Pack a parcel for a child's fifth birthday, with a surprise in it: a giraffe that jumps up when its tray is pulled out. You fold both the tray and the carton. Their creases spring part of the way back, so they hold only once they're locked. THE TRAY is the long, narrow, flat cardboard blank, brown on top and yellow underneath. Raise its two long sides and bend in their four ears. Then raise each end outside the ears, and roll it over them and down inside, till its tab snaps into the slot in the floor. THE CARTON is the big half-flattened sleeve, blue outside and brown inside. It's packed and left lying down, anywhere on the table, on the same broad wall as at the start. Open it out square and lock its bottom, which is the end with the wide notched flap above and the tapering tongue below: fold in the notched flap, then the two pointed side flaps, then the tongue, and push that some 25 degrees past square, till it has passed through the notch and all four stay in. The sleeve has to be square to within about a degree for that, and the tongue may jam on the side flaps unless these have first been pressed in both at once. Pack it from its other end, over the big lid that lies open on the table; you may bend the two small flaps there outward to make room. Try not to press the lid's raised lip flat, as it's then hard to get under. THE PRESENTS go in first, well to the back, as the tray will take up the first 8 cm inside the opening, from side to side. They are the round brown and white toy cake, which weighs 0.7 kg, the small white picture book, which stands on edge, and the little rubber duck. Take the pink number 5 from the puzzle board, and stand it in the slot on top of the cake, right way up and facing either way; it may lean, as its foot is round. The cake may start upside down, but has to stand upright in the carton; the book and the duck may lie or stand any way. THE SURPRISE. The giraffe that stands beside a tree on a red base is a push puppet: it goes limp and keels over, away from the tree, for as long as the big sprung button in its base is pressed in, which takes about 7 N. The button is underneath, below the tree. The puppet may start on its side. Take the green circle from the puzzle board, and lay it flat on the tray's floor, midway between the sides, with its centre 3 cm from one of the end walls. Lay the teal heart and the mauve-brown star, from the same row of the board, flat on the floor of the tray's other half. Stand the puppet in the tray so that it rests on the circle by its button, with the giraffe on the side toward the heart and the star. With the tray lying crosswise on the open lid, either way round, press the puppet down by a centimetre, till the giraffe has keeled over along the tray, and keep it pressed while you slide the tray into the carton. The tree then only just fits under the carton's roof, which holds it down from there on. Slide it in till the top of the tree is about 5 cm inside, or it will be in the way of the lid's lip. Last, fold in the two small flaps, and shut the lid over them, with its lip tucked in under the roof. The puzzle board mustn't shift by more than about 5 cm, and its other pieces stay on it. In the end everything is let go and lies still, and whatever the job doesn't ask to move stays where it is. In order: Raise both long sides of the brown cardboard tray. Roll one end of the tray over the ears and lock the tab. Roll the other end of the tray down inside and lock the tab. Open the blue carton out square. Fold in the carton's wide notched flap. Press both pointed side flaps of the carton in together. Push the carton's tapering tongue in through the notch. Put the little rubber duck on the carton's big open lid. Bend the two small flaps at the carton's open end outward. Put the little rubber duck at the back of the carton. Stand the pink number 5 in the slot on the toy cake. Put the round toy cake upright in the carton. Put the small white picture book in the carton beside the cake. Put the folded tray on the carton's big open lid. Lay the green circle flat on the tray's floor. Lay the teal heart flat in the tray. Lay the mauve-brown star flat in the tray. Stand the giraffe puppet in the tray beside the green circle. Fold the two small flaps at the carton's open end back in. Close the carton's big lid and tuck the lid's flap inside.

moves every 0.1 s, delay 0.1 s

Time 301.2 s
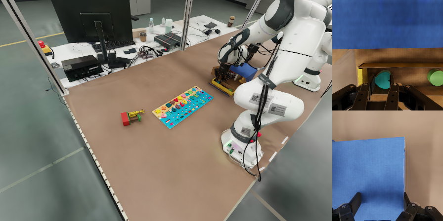C548 R669663530483597485572523565080e777532533 L617685499500600500566500425031e623541411

R501505500 L499504505
R501505500 L498502504
R501505500 L499502502
R501505500 L501501501
R501505500 L502501501
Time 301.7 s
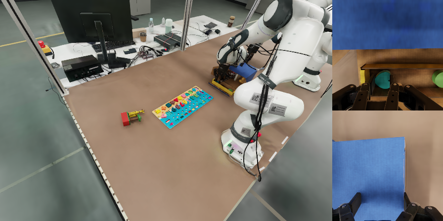C548 R669663530483597485572523565080e777532533 L617686500500600500566500425031e623542413

R501505500
R501505500
R501505500
R501505500
R501505500
R501505500
R501505500
R501505500
R501505500
R501505500
R501505500
R501505500
R501505500
R501505500
R501505500
R501505500
R501505500
R501505500
R501505500 L500500500500500500514
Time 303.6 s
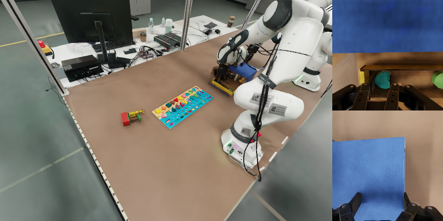C548 R669663530483597485572523565080e777532533 L617687500500600500566500425031e623542413

R501505500 L500500500500500500507
R501505500 L500500500500500500507
R501505500
R501505500
R501505500
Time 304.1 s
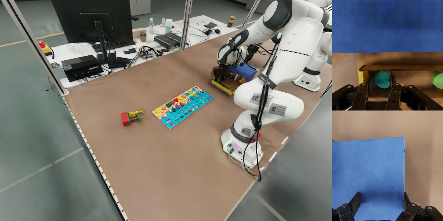C548 R669663530483597485572523565080e777532533 L617687500500600500566500425038e623541412

R501505500
R501505500
R501505500
R501505500
R501505500 L500493500
R501505500 L500486500
R501505500 L496474498
R501505500 L492467497
R501505500 L473475493499500501505
R501505500 L456487490499500501505
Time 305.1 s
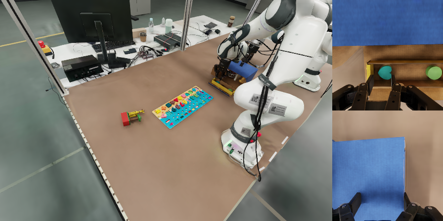C548 R669663530483597485572523565080e777532533 L614677500501600500566500425038e621538408

R501505500 L441497489
R501505500 L441496489
R501505500 L444494489
R501505500 L444496487
R501505500 L447496483
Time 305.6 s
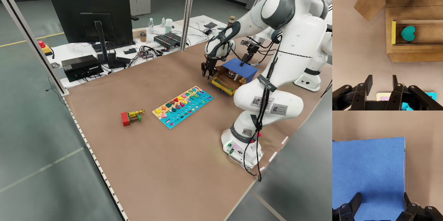C548 R669663530483597485572523565080e777532533 L585674495500600500566500425043e612535405

R501505500 L449496479500499500500
R501505500 L453495473
R501505500 L455496470
R501505500 L458496466
R501505500 L459496463
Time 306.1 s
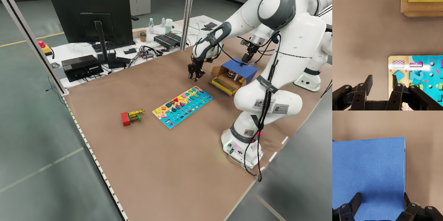C548 R669663530483597485572523565080e777532533 L557672481500600499567499426043e604533400

R501505500 L461496458
R501505500 L463496455
R501505500 L466497452
R501505500 L467496451
R501505500 L467496450
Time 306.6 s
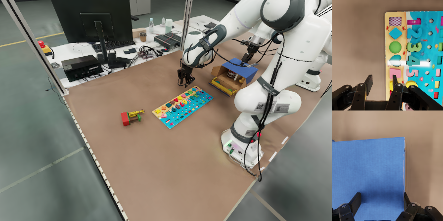C548 R669663530483597485572523565080e777532533 L538670457500600499567499426043e598529389

R501505500 L467496450501499500500
R501505500 L468497450
R501505500 L468497451
R501505500 L482498472
R501505500 L496499492
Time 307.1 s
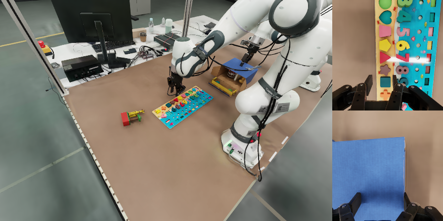C548 R669663530483597485572523565080e777532533 L522669435500600500568500427043e595527380

R501505500 L506501505
R501505500 L503501501
R501505500 L499500498
R501505500 L500500499
R501505500
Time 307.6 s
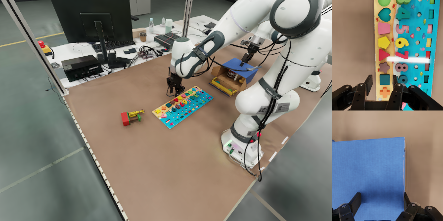C548 R669663530483597485572523565080e777532533 L523669435500600500568500426043e594527380

R501505500
R501505500
R501505500
R501505500
R501505500
R501505500
R501505500
R501505500
R501505500
R501505500 L501514500
R501505500 L501527500
R501505500 L500525501
R501505500 L499519503
R501505500 L499514502
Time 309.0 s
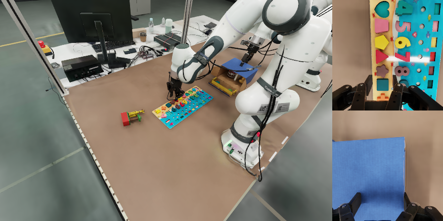C548 R669663530483597485572523565080e777532533 L523677435500600500568500427043e593530388

R501505500 L499519499
R501505500 L499516501
R501505500 L500510503
R501505500 L499508501
R501505500 L499510500
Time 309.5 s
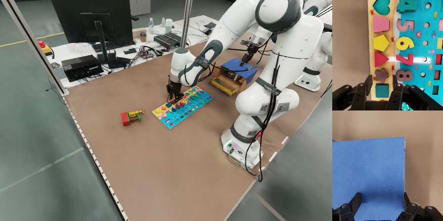C548 R669663530483597485572523565080e777532533 L523683434500600500568500427043e592532394

R501505500 L499509502
R501505500 L499507502
R501505500 L499507501
R501505500 L499509500
R501505500 L499508501
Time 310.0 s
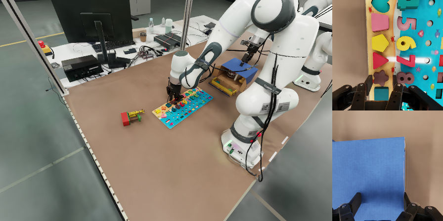C548 R669663530483597485572523565080e777532533 L524687434500600500568500427043e591534397

R501505500 L499505501500500500460
R501505500 L499502501500500500460
R501505500 L499501500500500500460
R501505500 L500501500500500499469
R501505500 L500501500500500499471
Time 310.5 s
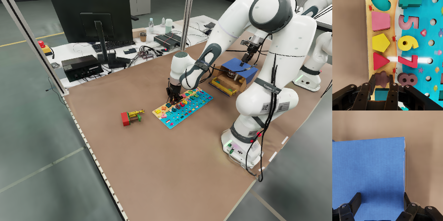C548 R669663530483597485572523565080e777532533 L523687435500600500568500427030e591534398

R501505500 L500501500500500499471
R501505500 L500502500500500500471
R501505500
R501505500
R501505500
R501505500
R501505500
R501505500
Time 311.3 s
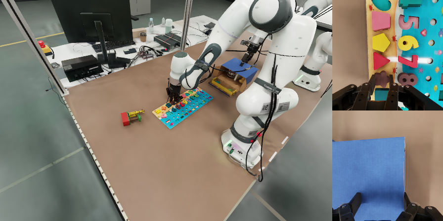C548 R669663530483597485572523565080e777532533 L523688435500600500568500427030e591534397

R501505500
R501505500
R501505500
R501505500
R501505500
R501505500
R501505500
R501505500
R501505500
R501505500
R501505500
R501505500 L500492500
R501505500 L500482500
R501505500 L507472507
R501505500 L514470513
R501505500 L526482527
R501505500 L534493538
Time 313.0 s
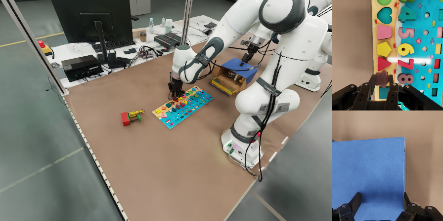C548 R669663530483597485572523565080e777532533 L528677441500600501568501427030e595530391

R501505500 L539498545
R501505500 L537497546
R501505500 L535495543499500500490
R501505500 L536496542
R501505500 L538497540
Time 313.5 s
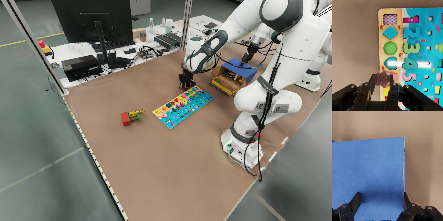C548 R669663530483597485572523565080e777532533 L546676462500600500567500426030e601531395

R501505500 L539497538
R501505500 L542496534500500500490
R501505500 L543495531
R501505500 L545496525
R501505500 L547496522
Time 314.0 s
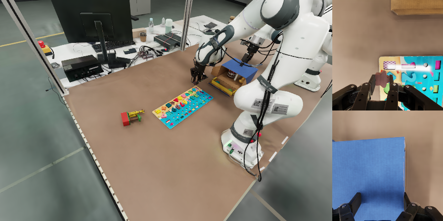C548 R669663530483597485572523565080e777532533 L571675482500600500567500426030e608532400

R501505500 L550496518499500500490e508499499
R501505500 L551495515e507499498
R501505500 L551494509
R501505500 L554493505
R501505500 L558494503
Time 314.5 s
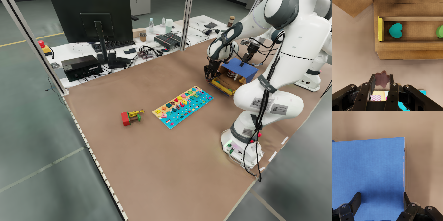C548 R669663530483597485572523565080e777532533 L599674489500600500567500426030e614532400

R501505500 L557495503500501500490
R501505500 L556495503
R501505500 L556494504
R501505500 L532496503
R501505500 L507498502
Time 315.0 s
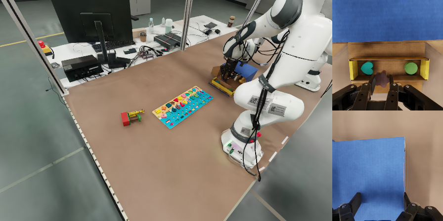C548 R669663530483597485572523565080e777532533 L628672491501600500566499425030e620532398

R501505500 L490499500
R501505500 L496497500
R501505500 L501497499
R501505500 L499498499
R501505500 L498498499
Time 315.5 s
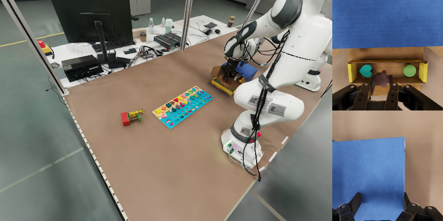C548 R669663530483597485572523565080e777532533 L625672491501600500566499425030e620533399

R501505500 L498498499
R501505500 L499497500
R501505500 L499497500
R501505500 L499498500
R501505500
R501505500
R501505500
R501505500
R501505500
R501505500
R501505500
R501505500
R501505500
R501505500 L499510500
R501505500 L499520500
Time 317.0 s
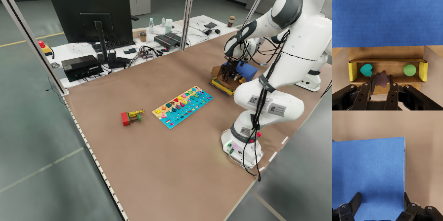C548 R669663530483597485572523565080e777532533 L625672491500600500566499425030e620533399

R501505500 L499526502
R501505500 L500523503
R501505500 L500512502
R501505500 L500509502
R501505500 L501510502
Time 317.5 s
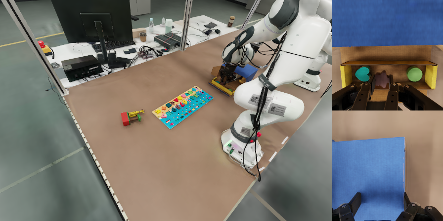C548 R669663530483597485572523565080e777532533 L624681491500600499566500425030e622536405

R501505500 L500512502
R501505500 L500509503
R501505500 L499506503
R501505500 L499506504
R501505500 L499507503
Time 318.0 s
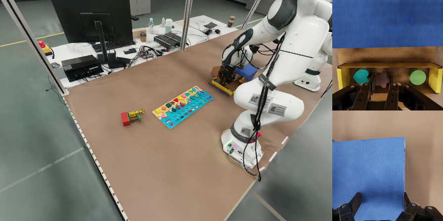C548 R669663530483597485572523565080e777532533 L624685491500600499566500425030e623538407

R501505500 L499505504
R501505500 L498504505
R501505500 L498503504
R501505500 L500503502
R501505500 L502501501
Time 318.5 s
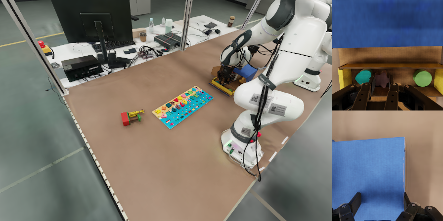C548 R669663530483597485572523565080e777532533 L623686493500600499566500425030e623539409

R501505500
R501505500
R501505500
R501505500
R501505500
R501505500
R501505500
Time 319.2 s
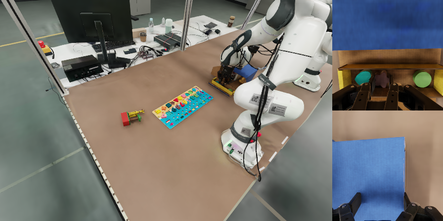C548 R669663530483597485572523565080e777532533 L623686493500600500566499425030e623539409

R501505500
R501505500
R501505500
R501505500
R501505500
R501505500
R501505500
R501505500
R501505500
R501505500
R501505500
R501505500
R501505500 L500500500500499500514
R501505500 L500500500500499500507
R501505500 L500500500500500501507
R501505500
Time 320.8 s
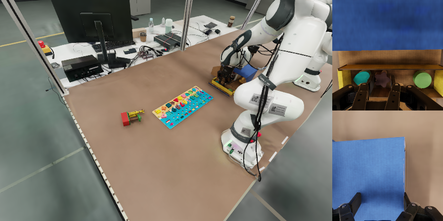C548 R669663530483597485572523565080e777532533 L623687493501600500566499425036e623539409

R501505500
R501505500
R501505500
R501505500
R501505500
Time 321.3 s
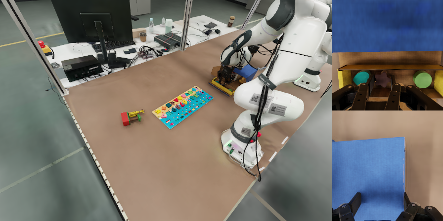C548 R669663530483597485572523565080e777532533 L623687493500600500566500425036e623539409

R501505500
R501505500 L500493499
R501505500 L500486499
R501505500 L497474499
R501505500 L494468498
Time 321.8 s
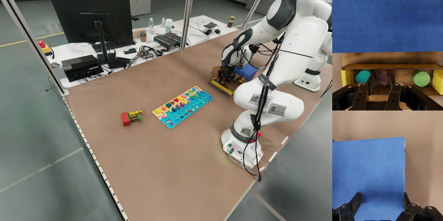C548 R669663530483597485572523565080e777532533 L623682494500600500566500425036e622537407

R501505500 L474476496499501500500
R501505500 L458487493497502501500
R501505500 L442497493497503502500
R501505500 L442496495497503502500
R501505500 L444495495497503502500
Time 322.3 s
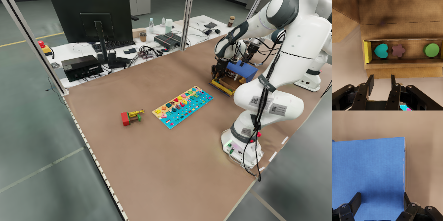C548 R669663530483597485572523565080e777532533 L604675491497600497564499423036e616534402

R501505500 L442495494497503501500
R501505500 L442496495497503502500
R501505500 L442497496497503502500
R501505500 L443497497497503502500
R501505500 L443497496497503501500
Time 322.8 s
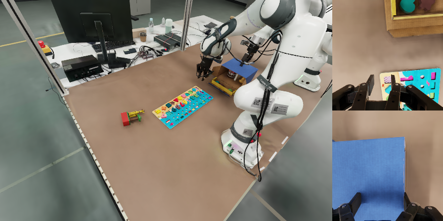C548 R669663530483597485572523565080e777532533 L571673488493599492560498420036e609535405

R501505500 L441497495497503502490
R501505500 L442496496497503502490
R501505500 L444497494497504502492e481507508
R501505500 L445497492497504502500e480507507
R501505500 L447497487497503502500
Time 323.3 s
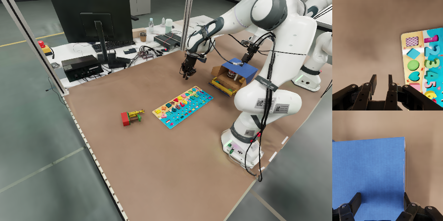C548 R669663530483597485572523565080e777532533 L540671484488598487556496417026e602538409

R501505500 L451496485497503501500
R501505500 L454497481497503502500
R501505500 L454497477498503502500
R501505500 L457497471498503502500
R501505500 L459497469498503502500
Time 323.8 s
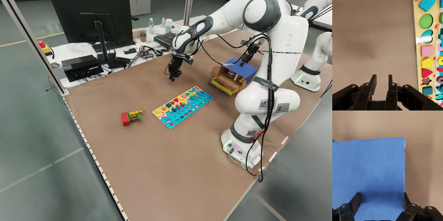C548 R669663530483597485572523565080e777532533 L518669474484597483553494415026e595540409

R501505500 L462497464498503502500
R501505500 L466497461498503502500
R501505500 L469496455498503502500
R501505500 L471496452498503502500
R501505500 L473496450498504502500
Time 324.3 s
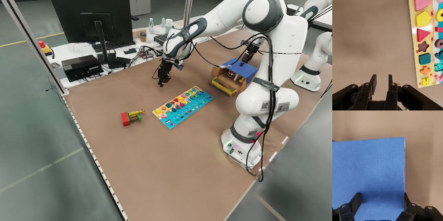C548 R669663530483597485572523565080e777532533 L498668453479596479549492413026e590538405

R501505500 L473496449498504503500
R501505500 L473496449499503503500
R501505500 L474496449499503502500e490493478
R501505500 L473497448499503502500e489494479
R501505500 L473496448498503503500
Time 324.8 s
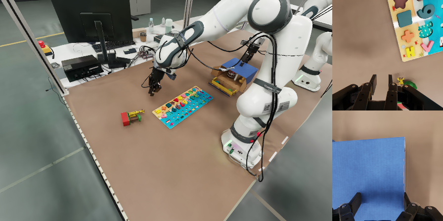C548 R669663530483597485572523565080e777532533 L482665424473593477544491411026e585535396

R501505500 L474497449498504503500
R501505500 L475497450498504502500
R501505500 L473496449499503502500
R501505500 L472496448499503502500
R501505500 L485499471
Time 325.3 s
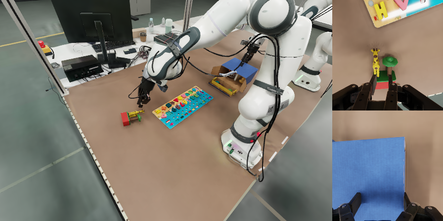C548 R669663530483597485572523565080e777532533 L468663396467591475540489409026e581534390

R501505500 L496501493
R501505500 L503502508
R501505500 L501501502
R501505500 L499500497
R501505500
